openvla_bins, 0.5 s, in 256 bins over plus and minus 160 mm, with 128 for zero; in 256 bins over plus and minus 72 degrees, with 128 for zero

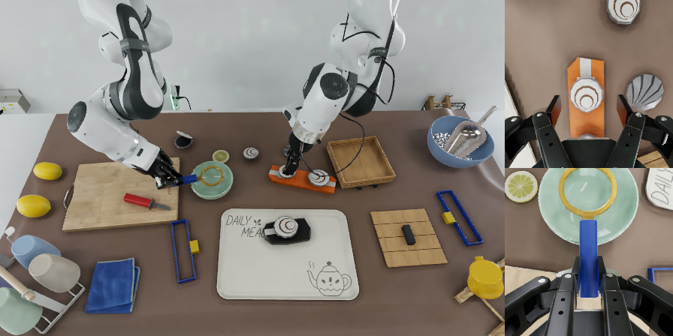R -222 34 964, 48 42 77, 24 78 -57, 20. L 113 -14 1016, -21 51 83, 25 -80 55, 73. Camera 891, 1 -58 -81

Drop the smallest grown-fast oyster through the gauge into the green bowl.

128 128 128 128 128 128 1 128 136 138 128 128 128 211
